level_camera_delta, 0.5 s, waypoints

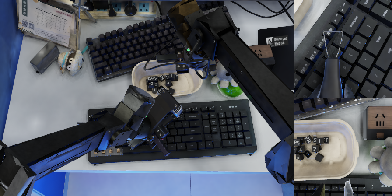R 87 738 437, -1 96 29, 100 -1 6, 21. L 7 841 323, 47 82 32, 57 0 -82, 24. Camera 878, -3 90 43, 100 3 0

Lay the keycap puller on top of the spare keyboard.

R500500500500500500499 L501500500501500499519
